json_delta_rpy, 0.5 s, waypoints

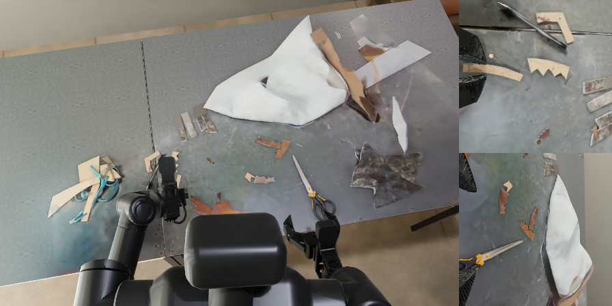R 278 -231 151, 82 10 -56, 12 -99 0, 95. L 374 176 35, 40 4 -92, 10 -99 0, 16. Camera 1 2 1297, 38 -1 -93, -1 -100 0

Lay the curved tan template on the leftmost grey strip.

{"left": {"position": {"x": 184.6, "y": -17.6, "z": 2.2}, "rotation": {"roll": -0.5, "pitch": -0.3, "yaw": 17.9}, "grip": 0.00}}
